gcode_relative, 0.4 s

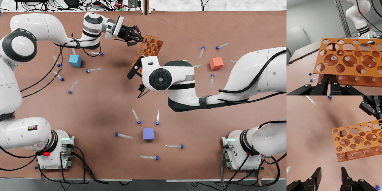R 295 10 252, 46 12 -88, 76 -57 32, 42. L 554 22 220, -34 -93 -15, -85 37 -37, 8. Camera -91 18 1045, 35 1 -94, 0 -100 -1

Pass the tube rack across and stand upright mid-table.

T1 G91 G1 X-40.4 Y-2.2 Z-28.6 A3.0 B3.0 C-9.2 S42.2
T2 G91 G1 X-23.3 Y10.9 Z-36.7 A5.8 B2.3 C4.2 S0.1
